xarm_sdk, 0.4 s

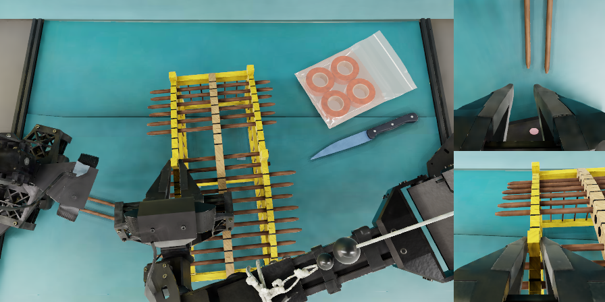R -3 84 190, 94 11 -31, 10 -99 -5, 9. L -12 292 92, 0 -5 -100, -96 26 -1, 16. Camera -135 6 694, 29 1 -96, 0 -100 -1
right.set_servo_cartesian([-3.5, 83.7, 189.9, -171.5, -71.6, -2.1])
right.set_gripper_position(129)
left.set_servo_cartesian([-11.6, 292.2, 91.7, -179.5, -2.8, -105.3])
left.set_gripper_position(221)

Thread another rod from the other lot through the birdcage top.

right.set_servo_cartesian([-3.4, 83.8, 176.6, -177.7, -71.2, 3.9])
right.set_gripper_position(0)
left.set_servo_cartesian([-12.3, 298.5, 29.9, -179.5, -1.4, -105.5])
left.set_gripper_position(231)
